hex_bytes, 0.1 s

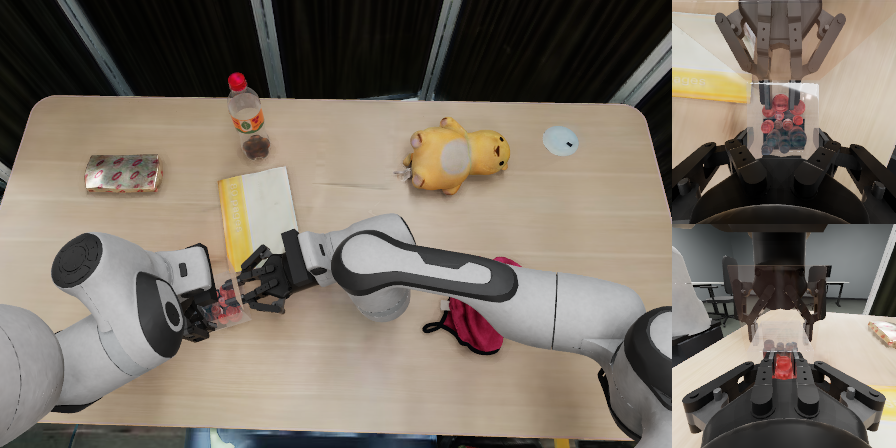R -194 842 210, -94 23 -27, -28 0 96, 21. L -245 842 190, 19 98 6, 28 1 -96, 80. Camera 904, -1 93 38, 100 1 0

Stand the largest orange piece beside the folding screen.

800800800800800800FFF8137FB80380C7FF801872
